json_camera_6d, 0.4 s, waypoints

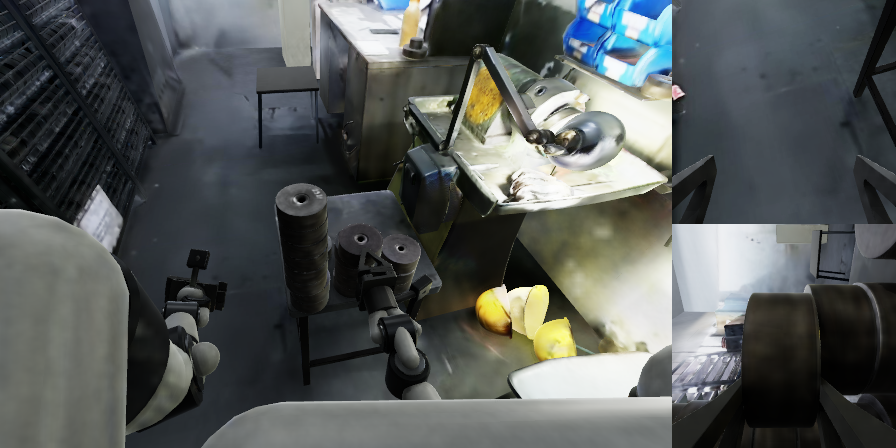R 62 75 701, -20 -68 71, -3 73 69, 41. L -345 163 857, -15 -5 99, 98 15 16, 89. Base. Camera 723, 4 -72 -69
{"right": {"position": [0.062, 0.075, 0.701], "rotation": [0.980, -0.115, 0.164, -0.030, 0.725, 0.688], "gripper": 0.041}, "left": {"position": [-0.345, 0.163, 0.857], "rotation": [0.160, -0.987, -0.022, 0.976, 0.155, 0.155], "gripper": 0.089}, "base": [0.000, 0.000, 0.000]}

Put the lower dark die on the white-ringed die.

{"right": {"position": [0.062, 0.092, 0.710], "rotation": [0.980, -0.113, 0.165, -0.029, 0.736, 0.676], "gripper": 0.027}, "left": {"position": [-0.345, 0.163, 0.857], "rotation": [0.160, -0.987, -0.022, 0.976, 0.155, 0.155], "gripper": 0.089}, "base": [0.000, 0.000, 0.000]}
